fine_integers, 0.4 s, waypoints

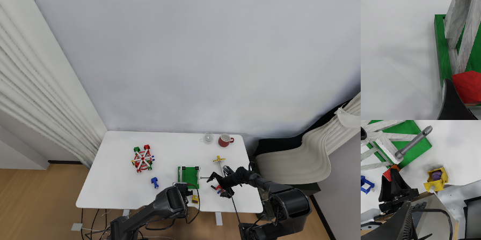R 223 -157 186, 1 46 -89, -62 -70 -36, 100. L 275 38 50, 80 0 -61, 1 -100 0, 31. Camera -63 62 1103, 66 -1 -75, 1 -100 2
22298,-15745,18603,-25369,8777,1961,9980,27480,3794,5038,28137,103,13955,3126

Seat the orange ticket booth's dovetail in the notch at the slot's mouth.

22295,-15746,18606,-25358,8781,1969,9980,27510,3805,4172,28226,174,13894,0
